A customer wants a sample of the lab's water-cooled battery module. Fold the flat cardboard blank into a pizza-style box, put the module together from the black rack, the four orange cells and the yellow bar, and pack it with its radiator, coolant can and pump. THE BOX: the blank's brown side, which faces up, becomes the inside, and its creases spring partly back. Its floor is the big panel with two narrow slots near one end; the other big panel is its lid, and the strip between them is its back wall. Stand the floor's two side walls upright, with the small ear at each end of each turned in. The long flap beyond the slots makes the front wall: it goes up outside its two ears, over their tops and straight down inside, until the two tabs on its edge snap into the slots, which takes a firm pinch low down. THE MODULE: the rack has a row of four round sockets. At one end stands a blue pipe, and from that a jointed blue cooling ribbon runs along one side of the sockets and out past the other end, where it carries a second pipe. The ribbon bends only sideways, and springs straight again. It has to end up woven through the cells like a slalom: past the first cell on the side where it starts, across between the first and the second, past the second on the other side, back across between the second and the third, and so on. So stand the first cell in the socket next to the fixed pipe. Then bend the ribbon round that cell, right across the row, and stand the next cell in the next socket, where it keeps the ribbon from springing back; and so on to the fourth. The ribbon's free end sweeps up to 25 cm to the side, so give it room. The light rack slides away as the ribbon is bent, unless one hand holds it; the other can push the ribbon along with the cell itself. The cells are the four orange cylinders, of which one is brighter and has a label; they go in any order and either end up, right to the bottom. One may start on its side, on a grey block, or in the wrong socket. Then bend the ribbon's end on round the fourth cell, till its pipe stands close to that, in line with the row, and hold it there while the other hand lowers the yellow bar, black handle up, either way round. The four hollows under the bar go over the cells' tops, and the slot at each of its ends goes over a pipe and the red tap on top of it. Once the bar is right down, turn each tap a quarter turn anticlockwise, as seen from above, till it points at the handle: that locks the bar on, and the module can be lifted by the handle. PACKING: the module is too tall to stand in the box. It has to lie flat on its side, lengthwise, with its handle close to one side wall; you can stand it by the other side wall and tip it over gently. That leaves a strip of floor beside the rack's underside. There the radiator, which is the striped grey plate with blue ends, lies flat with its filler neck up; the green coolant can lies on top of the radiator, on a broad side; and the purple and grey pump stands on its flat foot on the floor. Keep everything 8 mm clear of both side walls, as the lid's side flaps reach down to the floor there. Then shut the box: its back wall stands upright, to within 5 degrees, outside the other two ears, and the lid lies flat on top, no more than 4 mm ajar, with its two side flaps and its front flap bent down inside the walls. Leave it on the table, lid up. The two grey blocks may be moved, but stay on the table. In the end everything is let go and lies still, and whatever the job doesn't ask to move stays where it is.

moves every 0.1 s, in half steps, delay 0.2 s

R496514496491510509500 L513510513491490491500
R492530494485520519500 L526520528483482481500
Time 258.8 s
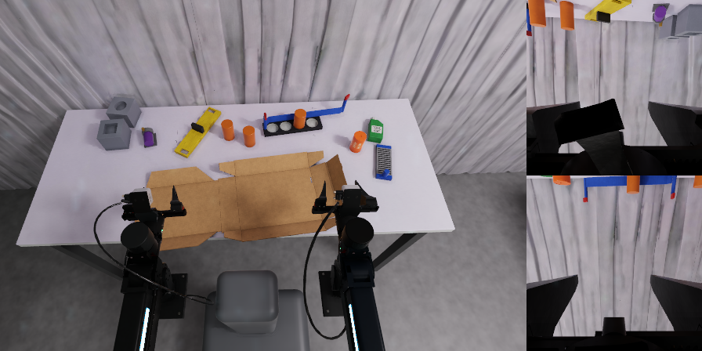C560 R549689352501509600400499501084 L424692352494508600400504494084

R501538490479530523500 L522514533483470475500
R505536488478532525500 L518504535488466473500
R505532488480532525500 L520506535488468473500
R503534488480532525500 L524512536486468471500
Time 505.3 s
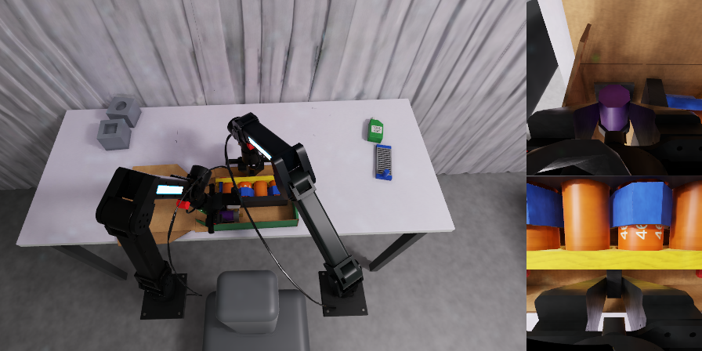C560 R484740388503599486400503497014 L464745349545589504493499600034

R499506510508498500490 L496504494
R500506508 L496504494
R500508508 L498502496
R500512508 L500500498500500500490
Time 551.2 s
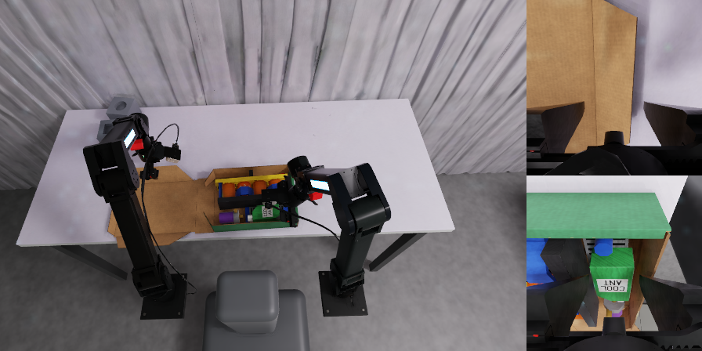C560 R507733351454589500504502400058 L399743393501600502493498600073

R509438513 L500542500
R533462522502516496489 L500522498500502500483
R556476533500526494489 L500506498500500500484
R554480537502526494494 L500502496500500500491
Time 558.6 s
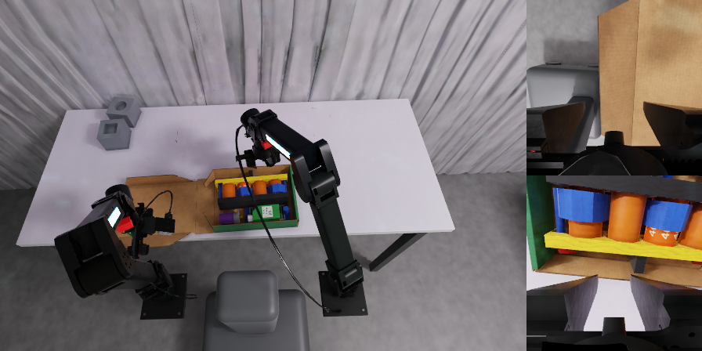C560 R491726389498600504402498483037 L404738327501600502492498600072

R476510501492514494500 L498560504
R486512501494512494500 L500548504
R496510492494504494500 L495522510504500502486
R506504496 L495510510504500502486
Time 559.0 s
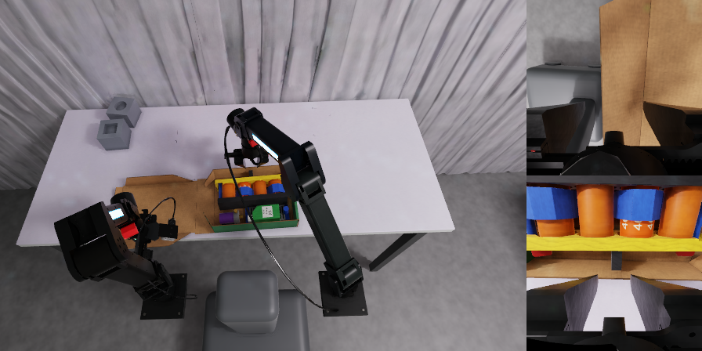C560 R484728390499600500400499491037 L404747326502600501493499600072

R508504498 L498504506502500502477
R508504498 L500500506500500502484
R508506498 L500488504500500500477
R508506498 L500480500500500500484
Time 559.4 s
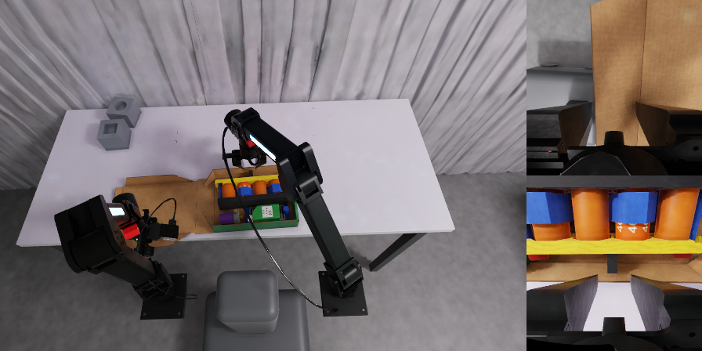C560 R483728389500600499400500492037 L403749327500600503493497600048

R508506498 L502478504500500500479
R508506498 L502478508500500500486
R508506498 L501480512500500500484
R508506498 L501484512500500500489
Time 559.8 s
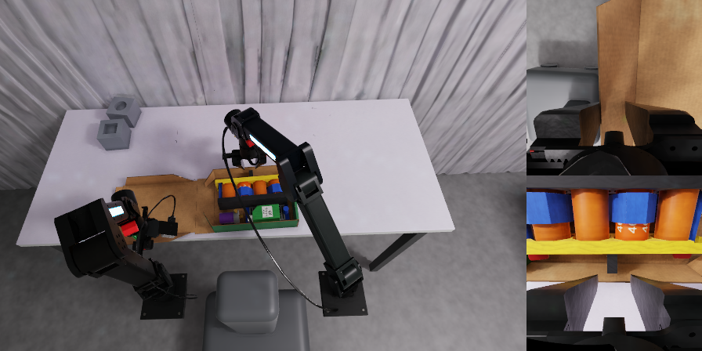C560 R483728389500600499400500492037 L403746329500600503493497600024

R508506498 L501488514500500500492
R506504498 L501494514498500498495
R504502498 L501496516496500498495
L501498514
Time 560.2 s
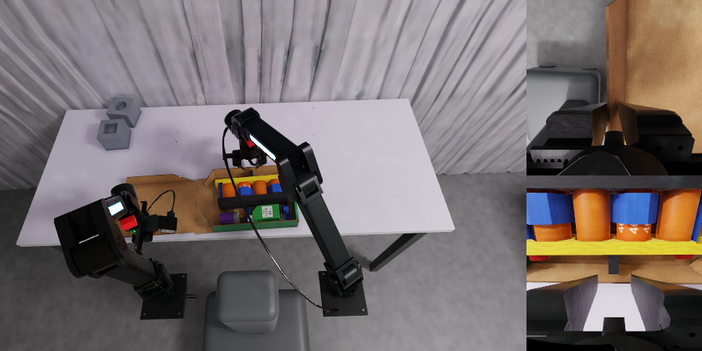C560 R484728389501600498400501492037 L403743332500600503493497600009

L501500510486500499495
L502502506474500498500
L502502502466498498500
L502504498464498498500
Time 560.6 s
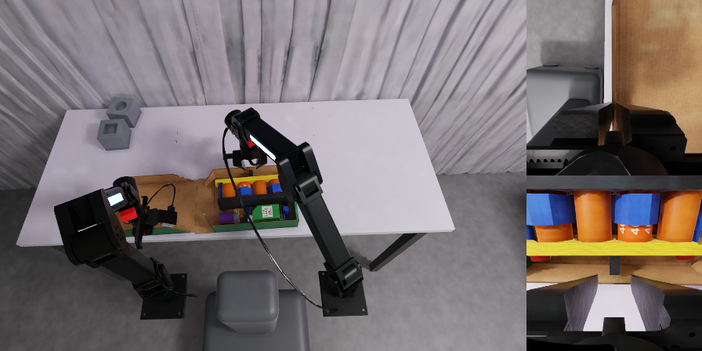C560 R484728389501600498400501492037 L403742336501600497493503600003

L502504498462498498500
L502504498462498498498
L502504498462498498498
L502504498462498498498
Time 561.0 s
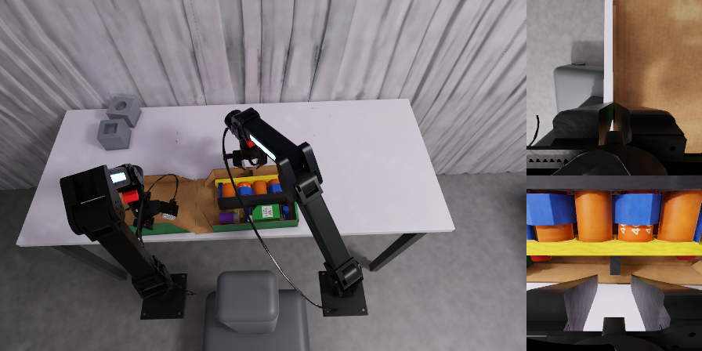C560 R484728389502600498400502492037 L403742337502597474494526596003

L502504496476498499498
L502502492490498499498
L503502490498498500514
L503502488502498500500
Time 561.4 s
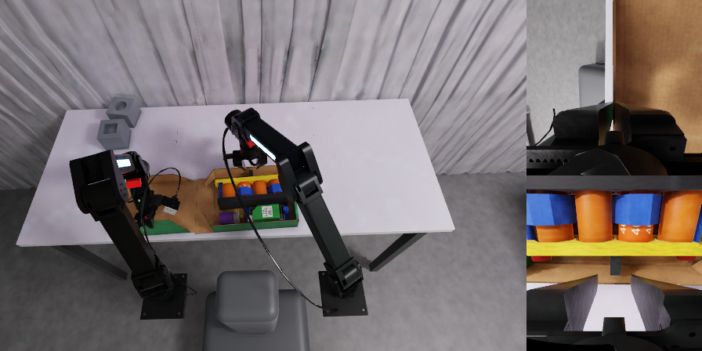C560 R484728389502600498400502492037 L402742339503591458494542590003

L503498488516500499506
L501492490530500500500
L500490492538502500509
L502490494540502500510
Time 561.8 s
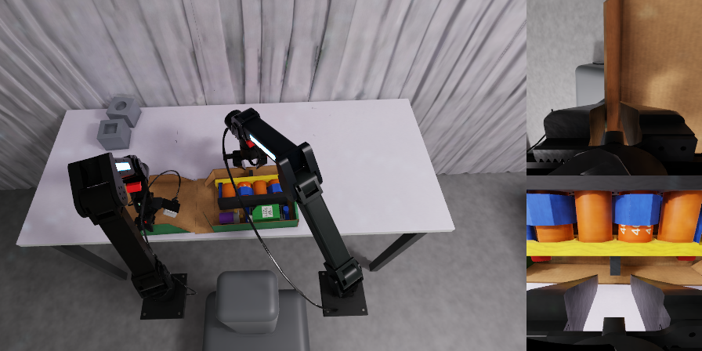C560 R484728389502600498400502492037 L403742336503594466492534594013

L502476500532502500523
L502468504522502499519
L504468502514502499510
L504474496510502499500
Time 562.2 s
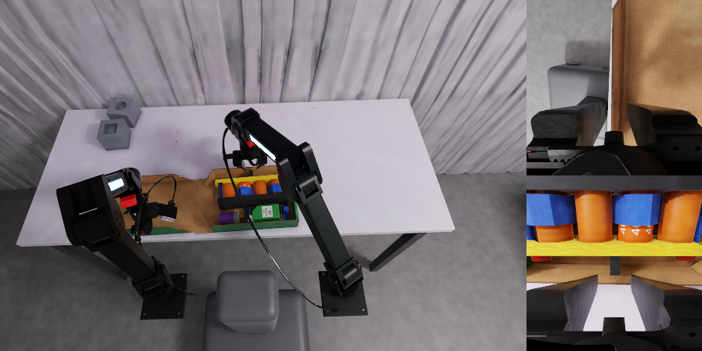C560 R484728389502600498400502492037 L402739336501599485492515598034

L504478494506502498500
L504482496504502498500
L506484496504502496500
L504484498506502496500
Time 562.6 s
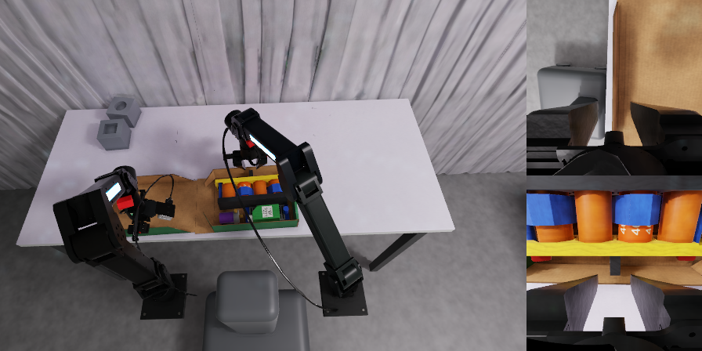C560 R484728389502600498400502492037 L402734336500600491492508599040

L504484498506500498500
L504486496506502498500
L504492496
L504496496
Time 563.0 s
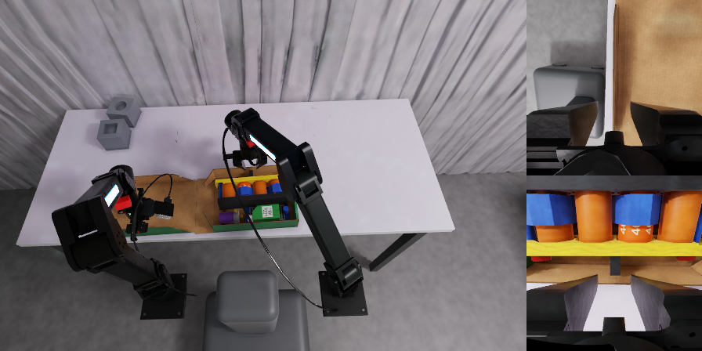C560 R484728389502600498400502492037 L402732336500600495492505600040

L504500496
L504500498
L504498498
L504498498
L504498498
L504498498
L504500498
hold
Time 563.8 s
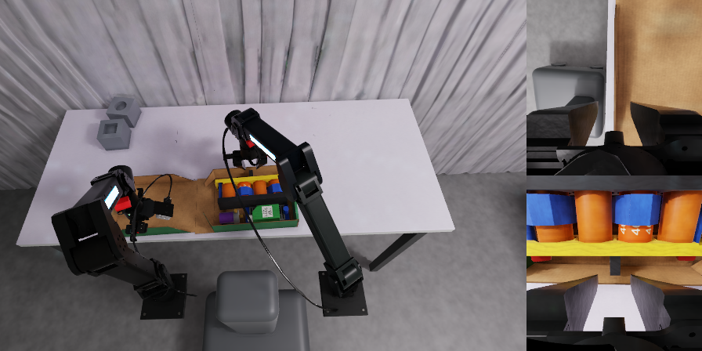C560 R484728389502600498400502492037 L403731336500600496493504600040

hold
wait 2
R500528500
R500556502
R498564506
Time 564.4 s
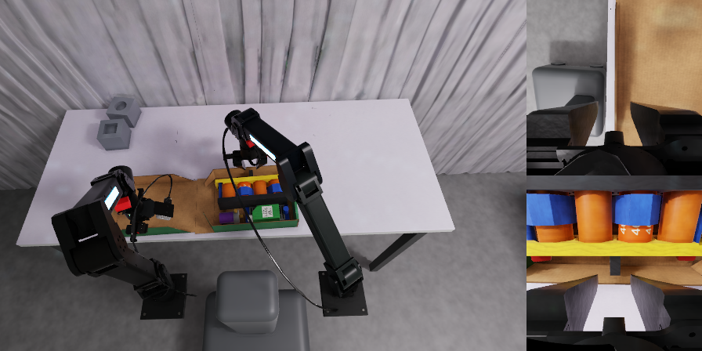C560 R484729389502600498400502492037 L403731336501600496493504600040

R496556508
R496538508504502502472
R496528508504502502472
R496514506502502502476
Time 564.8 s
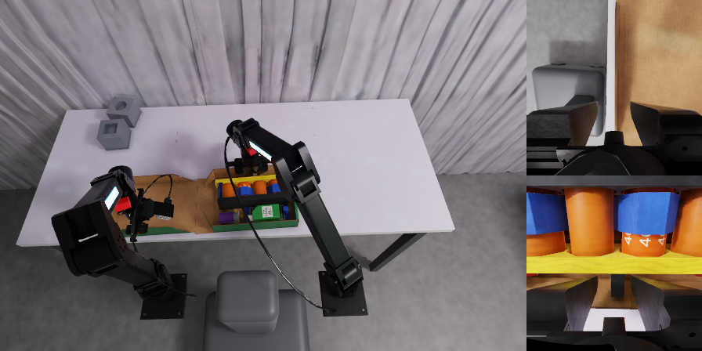C560 R484740388503600497400502492031 L403731336501600496493504600040

R502510504502500500487
R502510504502500500487
R502510504502500500487
R502510504
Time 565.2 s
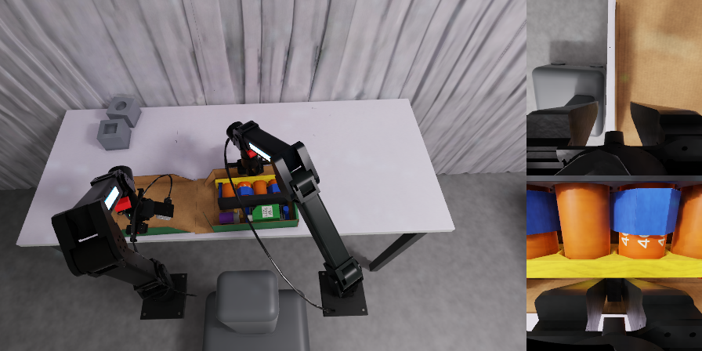C560 R484741388502600498400501493014 L403731336501600496493504600040

R502510506
R502510504
R502512504
R502508504
R502502504
R502500502
R502496502
R502492502
R502488502500502502490
R502490500
R502490496
R502490496500504502490
R502492494
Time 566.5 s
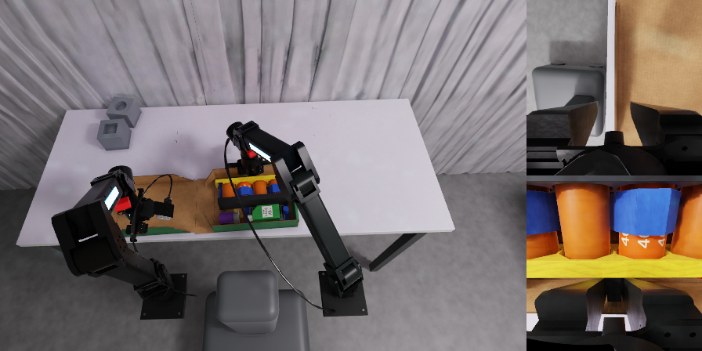C560 R484741388501600498400501493014 L403731336501600496493504600040

R500492492
R500492494496504502490
R500494496
R500496498
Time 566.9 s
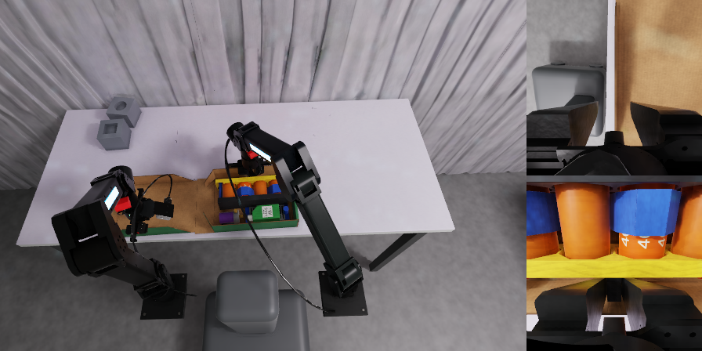C560 R484741388501600499400501494014 L403731336501600496493504600040

R500500500498502502490
R500502502
R498504502500502502490
R498506502
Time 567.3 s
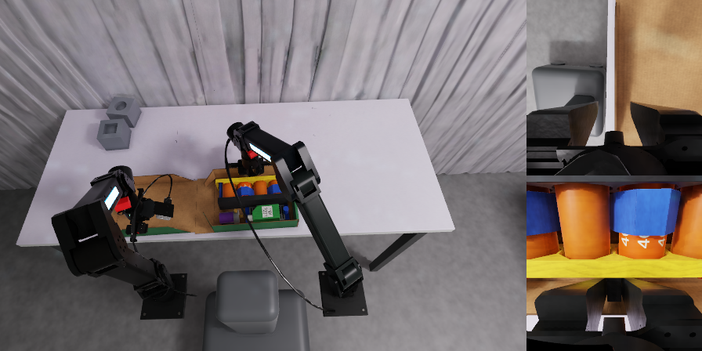C560 R484741388502600498400502494014 L403731336501600496493504600040

R500508502
R500510500
R500510500
R500510500
R500510502
R500510502
R500510500
R500510500
R500510502
R500510502
R500504502
R498498502
R498494502500502500490
R498488504502502502490
R498484504
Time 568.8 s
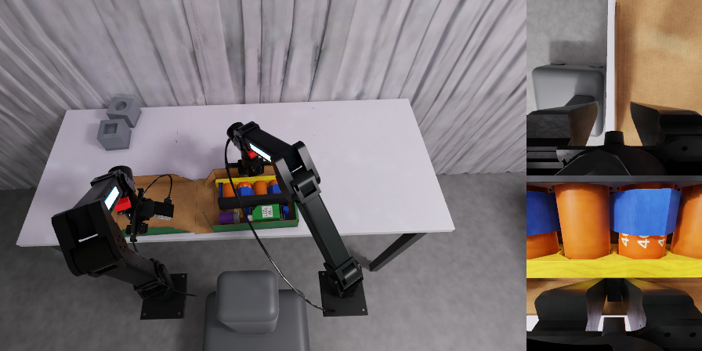C560 R484741388502600498400502494014 L403731336501600496493504600040

R496478504
R494480502
R492480500
R490482499
R486482497502502506490
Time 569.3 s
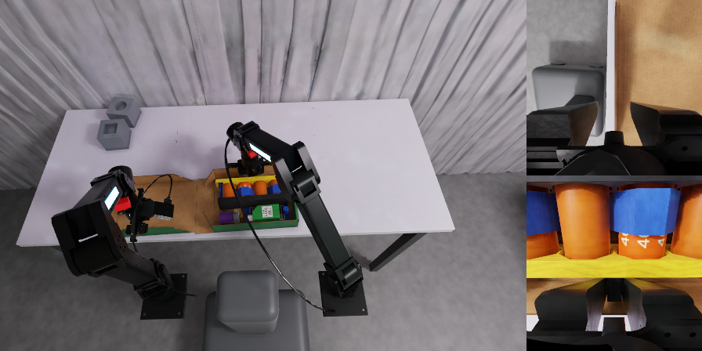C560 R484741388502600498400502495014 L403731336501600496493504600040

R486482497502500506490
R488482497
R488484499
R490488501
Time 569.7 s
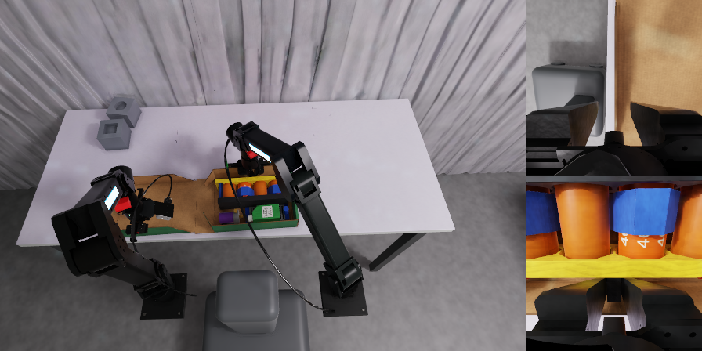C560 R484741388502600499400502495014 L403731336501600496493504600040

R492490504502500504490
R492492506
R492494507
R494496506
R494496506
R494498504502500502490
R494498504
R494498504
R494496504
R494496504
R496498504
R496498504
R496498504
R494498504
R494496504
R496498504
R496498504
R494498504
R494498504
R496498504
R496498504
R494498504
R496498504
R496498504
R494498504
R494496504
R496498504
R496498504
R494498504
R496496504
R496498504
R496496506502500502527 L475498518503492490495
R496494506502500502527 L452498535507486478495
R498494506502500500521 L460498532509490483500
R500496502 L464498530509492481493
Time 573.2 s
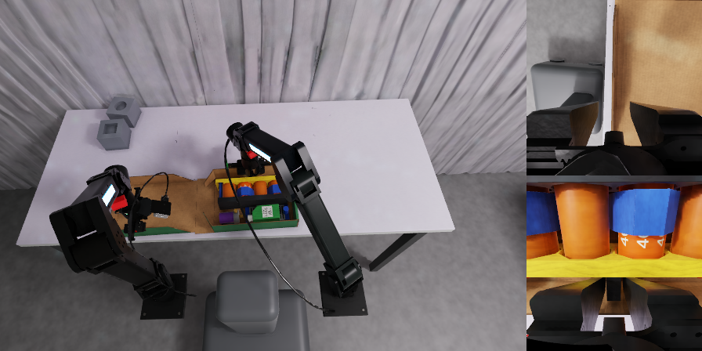C560 R484741388502600499400502495028 L400731338505600497489503599037

R502496502 L454498537510488475494
R504498502 L460500530509488481500
R504470500 L466500528507490478493
R504442500 L458498535510488473493
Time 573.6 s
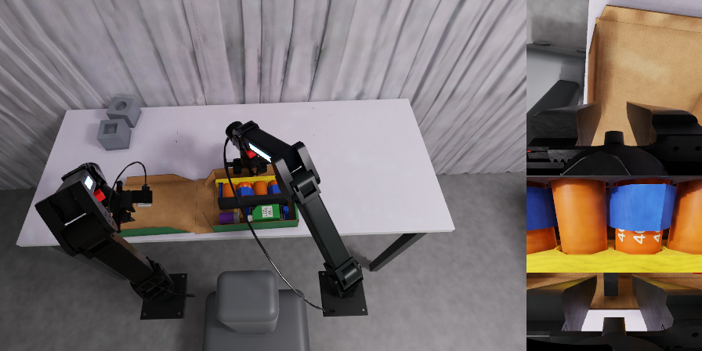C560 R483740389501600500400502495040 L390731345518598505480498598030

R504444500 L462500528507490478500
R512440497 L468500526507490478494
R521434491500502500500 L462502534508488474494
R518438495 L464502528507488478500
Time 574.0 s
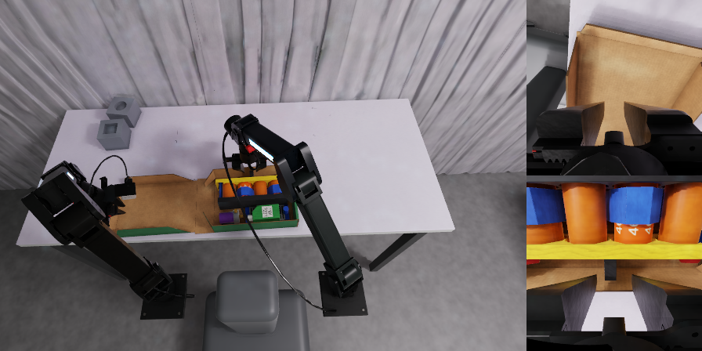C560 R483733389501600501400501495040 L382731351530595513472496596023

R535448490500502504509 L470502524507490478493
R553460479498500506509 L470502528507490476494
R559460478498498508505 L462504530507488476500
R561458482501498510509 L462504530507488476495
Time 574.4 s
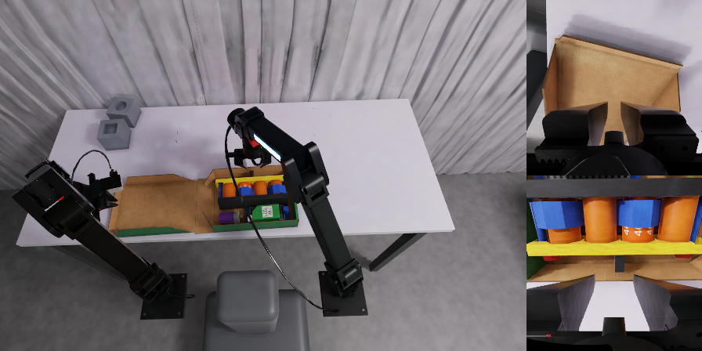C560 R488723386501600500400501496046 L374731357540589521464495593014

R561458480501498510508 L464504530508486474500
R555458479501498512500 L466504530508486474500
R557458479499498512509 L466504530508488474500
R559460480499498510508 L466504530508488472500
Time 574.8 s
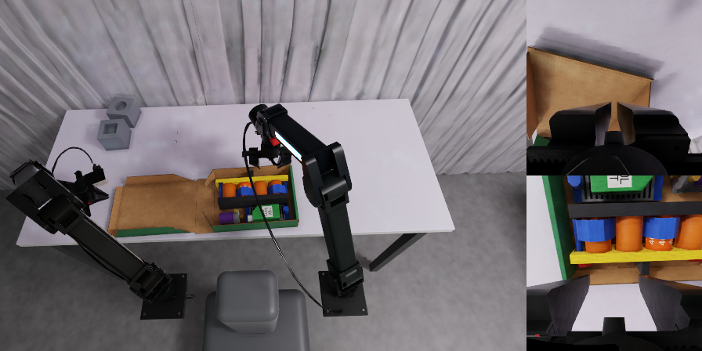C560 R501715382496600499400496497056 L364732364549582530455494589007

R560460476499496510500 L466504528508488472500
R560460474499496510509 L483502515503492480494
R560458474499496510509 L500500506501496488494
R556462473498498508500 L506500502498498492500
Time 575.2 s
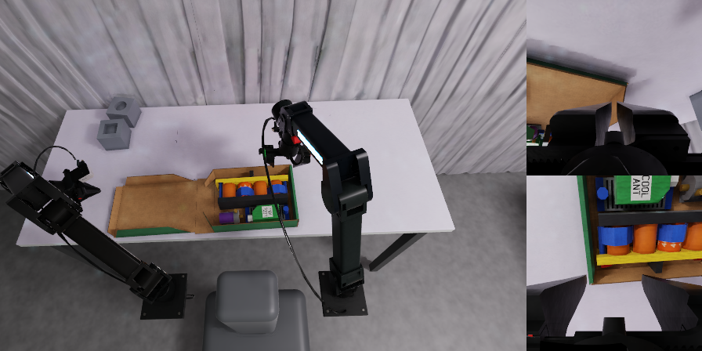C560 R514707378489599499401489497068 L355733370557572539447496585000

R535474480498498506500 L506504502
R527480482498496506508 L508504500
R525480483500496508508 L506504500
R527478486500498506500 L506504500
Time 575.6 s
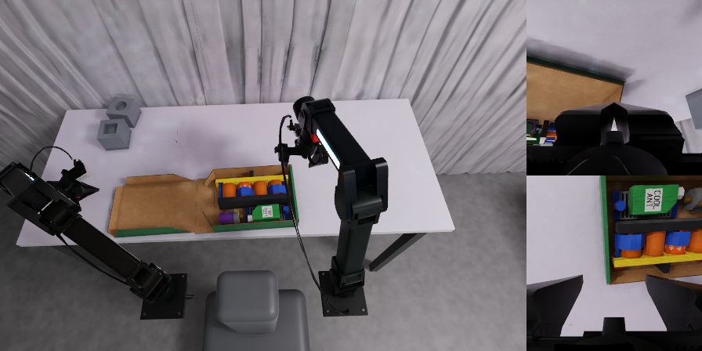C560 R522702375486599498401486497076 L355733370558571540447496585000

R523480487 L506502500
R515484487500498506500 L506504500
R513484489500498506500 L506504500
R513486491 L508504500
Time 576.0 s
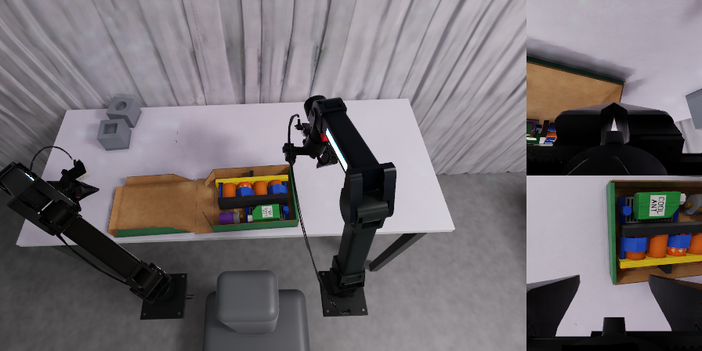C560 R527699373484599498401484497080 L355732370558571540447496585000

R511488491 L508504500
R510486493 L506504500
R510486493502498506500 L506504500
R506490494 L506504498
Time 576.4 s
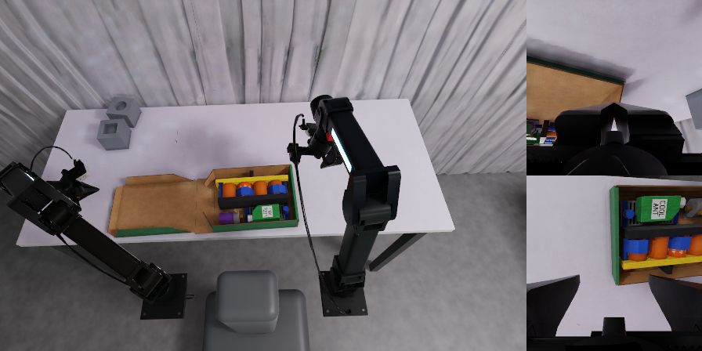C560 R530698372483599498401483497080 L355733370558571540447496585000

R500492496 L506504498
R496494496 L506502500
R498494496 L506502500
R498494496 L506502500
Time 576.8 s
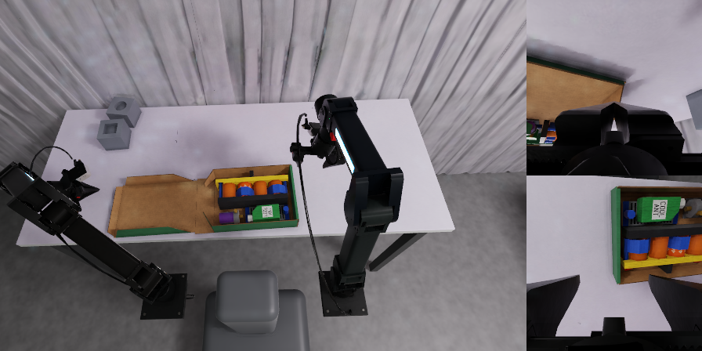C560 R531697371482598498402482497080 L356733370558571540447497585000

R498494496 L506502500
R498494496 L506502500
R498494496 L506502500
R498496498 L504504500
L502504500
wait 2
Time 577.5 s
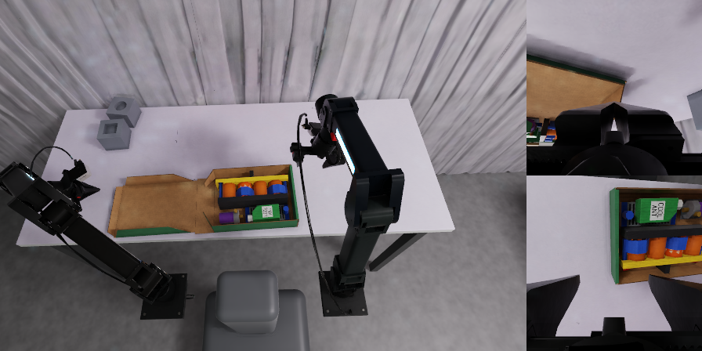C560 R531696371481598498402481496080 L356733370559570539446498584000

hold
L508526498
L514554499
L514568501
L512570505
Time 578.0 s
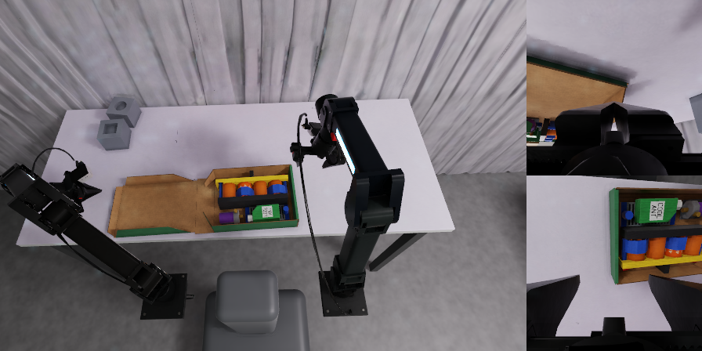C560 R531696371480598498402480496080 L358737370560570539446499584000

L516552505
L520534505
L522514505
L522500507
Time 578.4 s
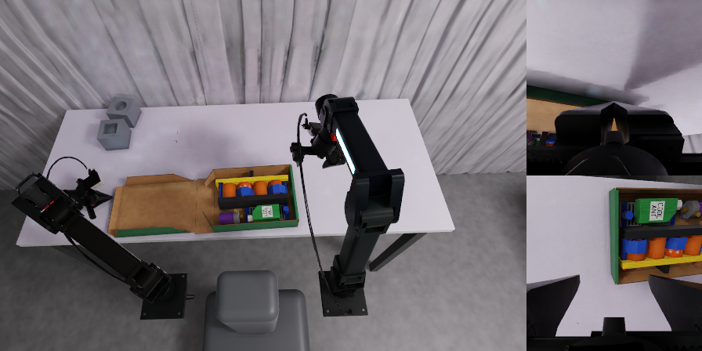C560 R531696371480598498402480496080 L361748370560570538446500584000

L518478507
L518466505
L516456503
L518452501
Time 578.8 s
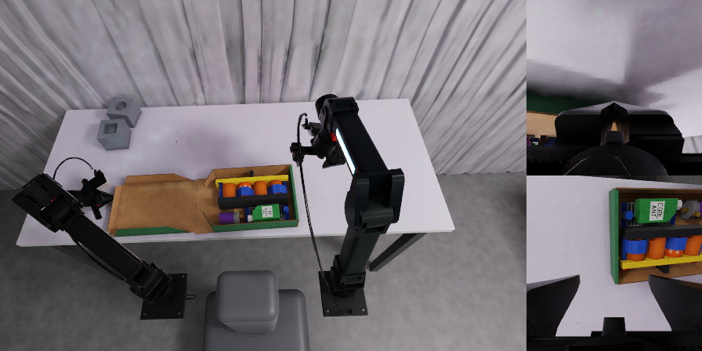C560 R531696371480598498402480496080 L364747370559571539446498584000

L526442502
L532432502
L542420505502502496500
L548414503502502494500
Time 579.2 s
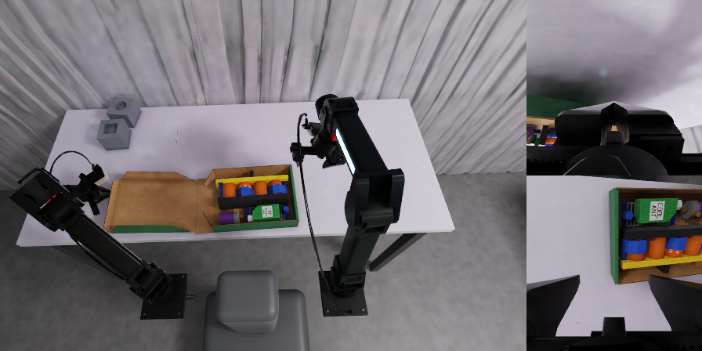C560 R531696371480598498402480496080 L367738371558571539446497584000

L560406504505504490500
L568402504505506488500
L580404505505506488500
L586410505505506488500
